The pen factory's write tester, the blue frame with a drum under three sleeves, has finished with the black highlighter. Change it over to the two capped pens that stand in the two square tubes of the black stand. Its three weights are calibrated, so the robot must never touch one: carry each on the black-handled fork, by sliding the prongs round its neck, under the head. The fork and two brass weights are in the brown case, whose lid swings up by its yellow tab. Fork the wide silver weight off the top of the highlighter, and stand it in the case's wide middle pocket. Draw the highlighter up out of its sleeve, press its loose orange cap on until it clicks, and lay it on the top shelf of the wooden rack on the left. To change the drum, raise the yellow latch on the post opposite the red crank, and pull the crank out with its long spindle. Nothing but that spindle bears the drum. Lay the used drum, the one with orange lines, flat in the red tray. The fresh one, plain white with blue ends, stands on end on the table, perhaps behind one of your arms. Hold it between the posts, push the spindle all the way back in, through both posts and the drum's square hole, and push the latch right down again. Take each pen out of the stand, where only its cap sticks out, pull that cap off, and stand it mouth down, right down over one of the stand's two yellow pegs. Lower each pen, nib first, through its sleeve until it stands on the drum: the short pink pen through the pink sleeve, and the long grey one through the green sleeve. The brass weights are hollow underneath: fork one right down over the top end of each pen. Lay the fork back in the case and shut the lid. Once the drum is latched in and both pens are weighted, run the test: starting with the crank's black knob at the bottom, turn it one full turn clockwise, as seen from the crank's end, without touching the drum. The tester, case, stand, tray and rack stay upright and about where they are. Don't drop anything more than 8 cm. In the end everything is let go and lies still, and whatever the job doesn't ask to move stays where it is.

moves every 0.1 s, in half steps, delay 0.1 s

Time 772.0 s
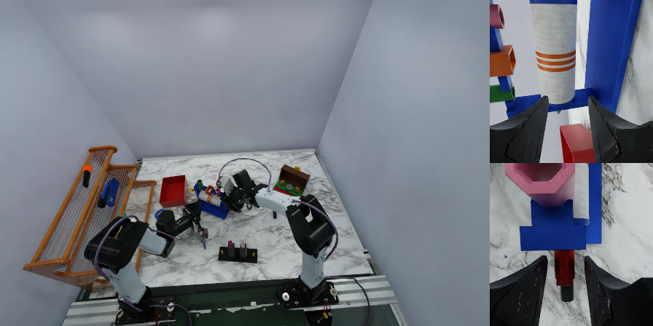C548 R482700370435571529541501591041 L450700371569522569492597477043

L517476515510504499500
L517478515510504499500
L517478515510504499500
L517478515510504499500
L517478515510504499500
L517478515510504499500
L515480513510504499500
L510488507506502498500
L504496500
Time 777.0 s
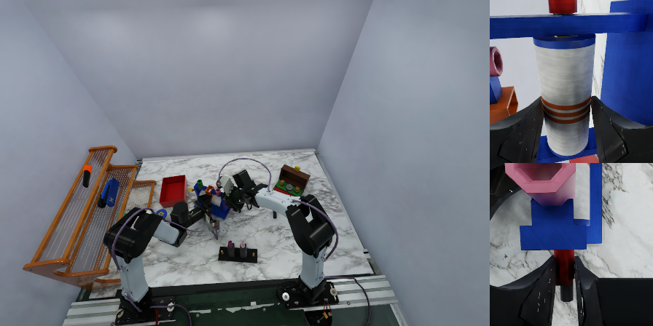C548 R482700370435571528541501591020 L461699381570519569491598482050

R500500500500500500481 L500496500502500498460
R500500500502500500481 L500496500502500498460
L500496500
L500496500
L500496500
L500496500
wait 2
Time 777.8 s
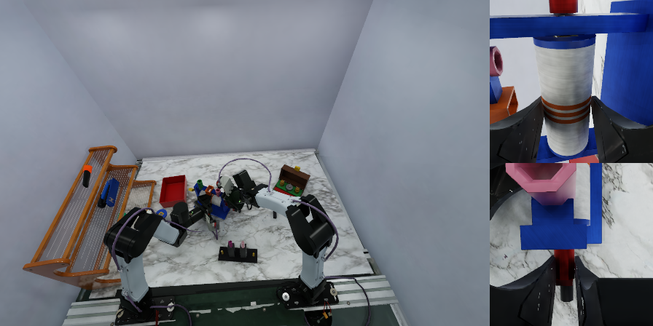C548 R482700370435571529541501591020 L461699381570518569492598482050

R514500495
R531500490500498498490
R545500483
R555502479 L496498502
R555502477496496498490 L496498502
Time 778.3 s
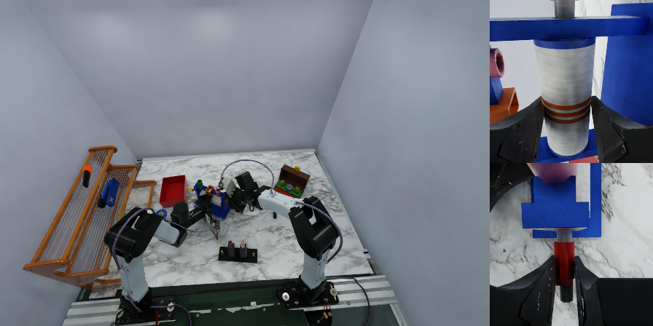C548 R485700368435570530541499591020 L462699381571518568493598482050

R555502479496496500490 L496498500
R553500479496494500490 L496496502
R553500481498494500490 L496496502
R553500481 L496496502
R553500483 L496496500
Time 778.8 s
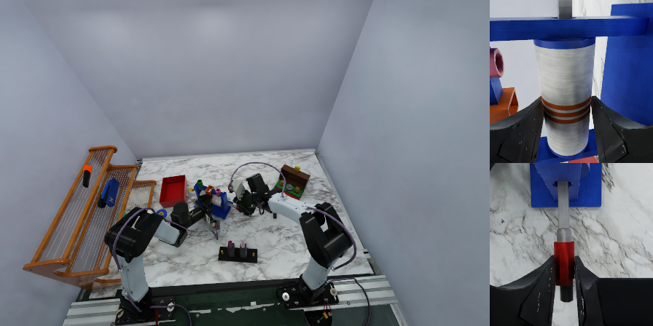C548 R496700364435570528540500592020 L462699381571518568493598482050

R553502483 L496498500
R553502483498494500490 L496498500
R555502483
R555502483
R555502481
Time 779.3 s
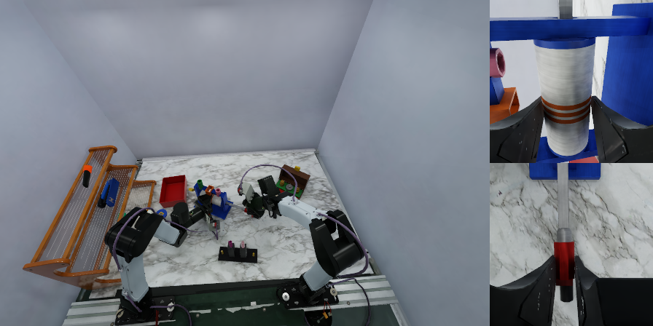C548 R505700361434570527539500592020 L462699381571517568493598482050

R555502481
R539500488
R535502490498496498490
R531502492
R531502490
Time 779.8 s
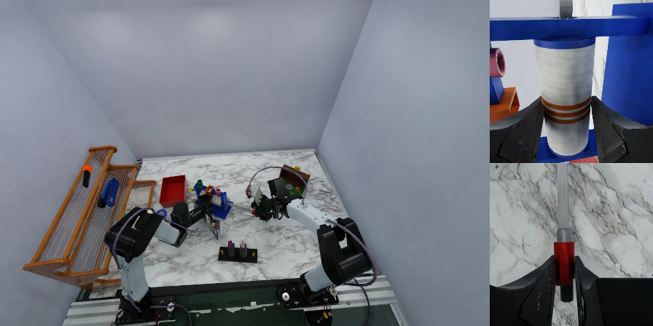C548 R513700358434570527538500592020 L462699381571517568493598482050

R525500489
R523500491
R519502491
R521502491
R521502489
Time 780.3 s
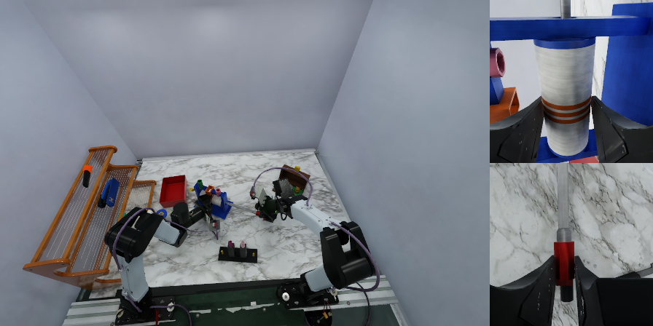C548 R518700357435571527537499593020 L462699381571517569493598482050

R523500489496496502490
R519500491496498502490
R510500493496496502490
R504500494496498502490
R502500496496498502490
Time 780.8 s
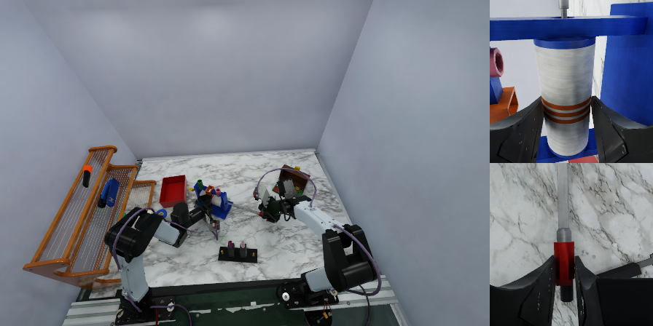C548 R521700356435571527537499593020 L462699381571518568492598482050

R500500496494498502490
R500500496494498502490
R500500496496498502490
hold
hold
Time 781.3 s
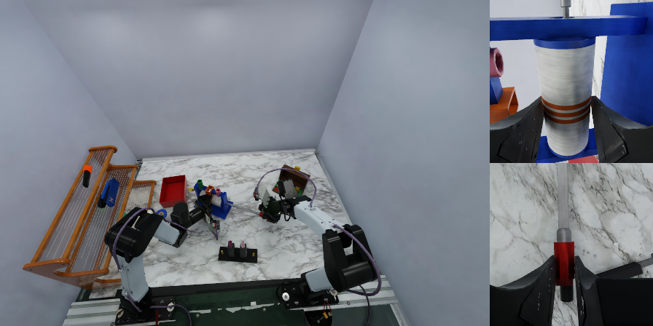C548 R521700356435571527537499593020 L462699381571518568492598482050

hold
L495492488
L491488475504502500490
L485492455498502502490
L481494445496502502490
L481478443
R496498502 L481466445496502500490
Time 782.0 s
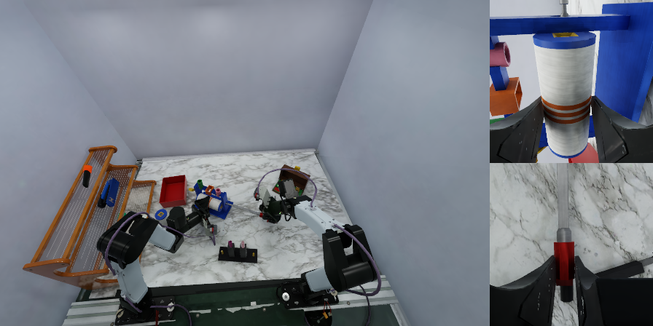C548 R521700355435571526537500593020 L459698374570520569491598481050

R498498504 L484426459500504500490
R498498504 L484394467502502498490
R498498506 L489376479
R498498506 L491380487492502502490
R498498506 L494400500478500505490
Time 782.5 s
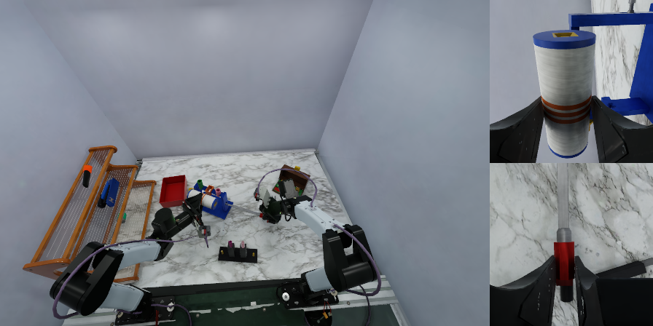C548 R521700355434571525536501593020 L456675366570511570495599490050

R498498506 L492412508466496504490
R498498506 L483422515460488498490
R498498506 L475426521456482491490
R498498506 L466454528451474485490
R498498506 L458472532445466481490
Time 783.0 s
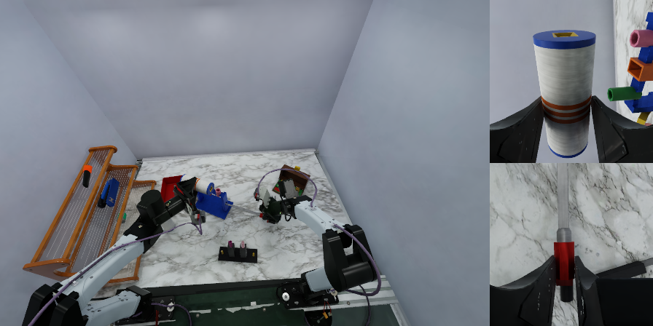C548 R521700355434571525536501593020 L455649367569514571498599484050

R498496506 L454494531443462479490
R498496506 L452504531443460477490
R500496504 L452512533445460477490
R500498504 L452520537443460477490
R500498504 L454522535445460475490
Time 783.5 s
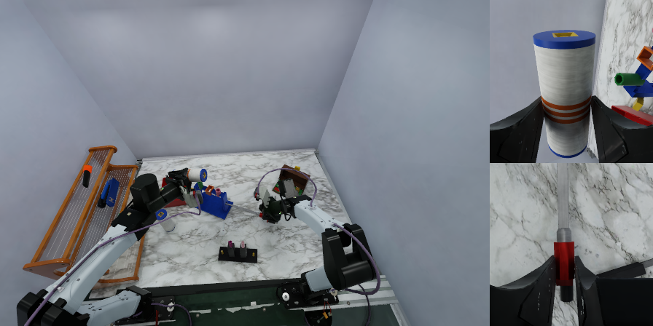C548 R521700355434571525536501593020 L448643372557525579514591461050

L454520533447458475490
R500498504 L454520531450458473490
R502498504 L454522531450458473490
R502496504 L454524531450458473490
R500496504 L454526529452458473490
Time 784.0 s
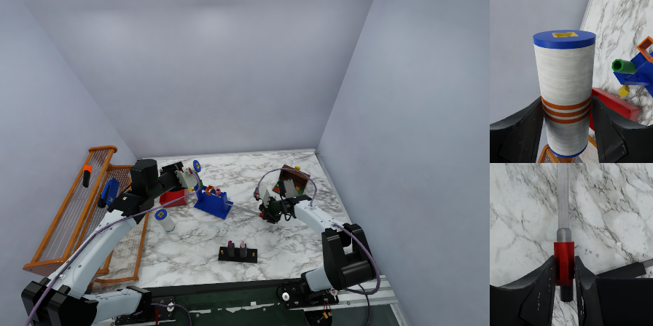C548 R521700355434571525536501593020 L440643377542540581539573444050

R500498502 L456528527452458473490
L456530525454458473490
R500498504 L456534525454456473490
L456536525455456475490
L457542523455454475490
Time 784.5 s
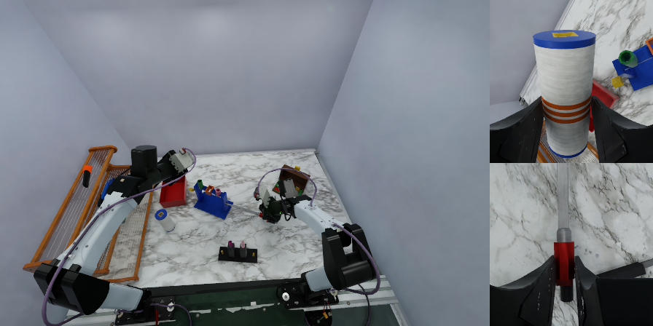C548 R521700355434571525536501593020 L433645382530554579561553441050

L457544523455454475490
R500498502 L457550523457452475490
R500496504 L455552521459452476490
R502498502 L455558521459450476490
R502498504 L457562521461450476490
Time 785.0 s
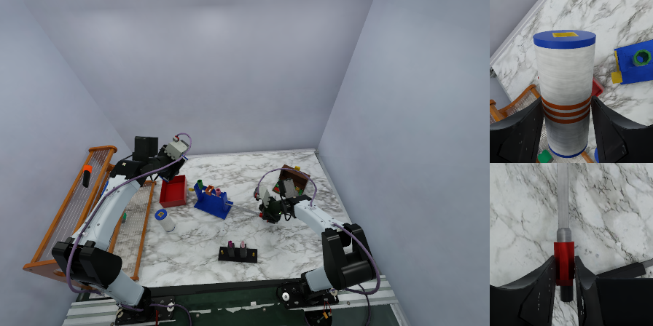C548 R521700355434571525536501593020 L426651387519566573579534448050

L457566523463448478490
L457574521465448480490
L457582521467446482490
L455586521469444482490
L455586523469442482490
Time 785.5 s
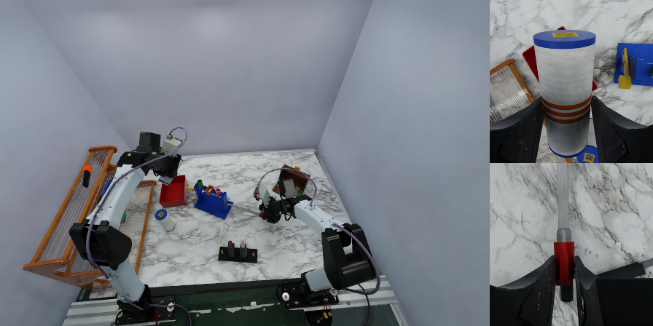C548 R521700355434571525536501593020 L418664391507578562594515470050

L454586525471442482490
L452584527471442484490
L455586523471442484490
L465564514479456489490
L472560506481462491490
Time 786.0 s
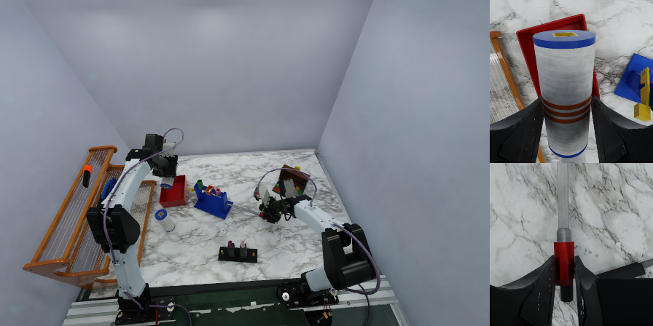C548 R521700355434571525536501593020 L411678397498587550600503499050

L476554503484470493490
L478554507484472493490
L477554509486476495490
L480552507488480497490
L486542503492486500490
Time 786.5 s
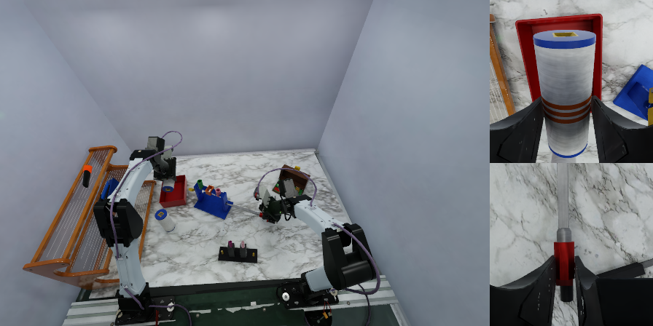C548 R521700355434571525536501593020 L409685397495589545599500510050

L488538501494490500490
L490542501494492500490
L490546499492492500490
L490544501494494500490
L490540501494494500490
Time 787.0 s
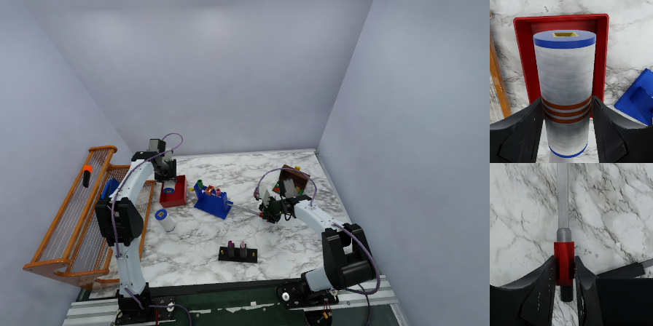C548 R521700355434571525536501593020 L409688397495590544599500513050

L490538499494494502490
L490530499494494502490
L490526501494494502490
L490524499494494500490
L490524499494494500490
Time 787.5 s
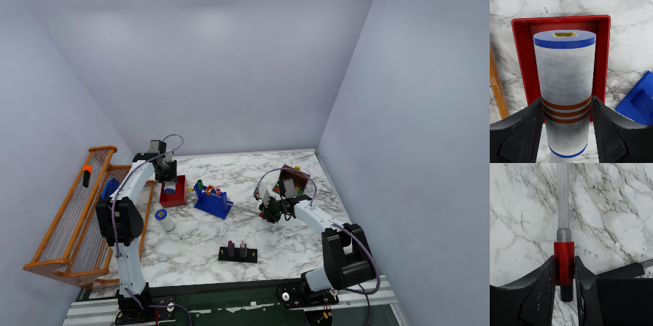C548 R521700355434571525536501593020 L409690398494590544599500513050

L490526499494494500490
L490524499494494500490
L490524499494494500490
L490524497494494500490
L490526497494494500490
L490526497494494500490
L490526497494494500490
L490524497494494500490
L490522497494494500490
L490522497494494500490
L490522495494494500490
L490522495494494500490
L490522495494494500490
L490520497494494500490
L490520497494494500490
